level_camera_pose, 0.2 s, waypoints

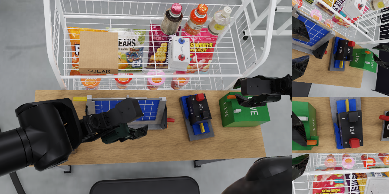R 445 805 307, -21 95 22, -5 -24 97, 30. L 102 767 184, 67 69 27, 37 1 -93, 32. Camera 854, 13 94 32, 99 -14 0
R611701327479595522495476597030 L525692296567569527537501407032

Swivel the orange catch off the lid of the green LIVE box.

L528693294567568528539500408032
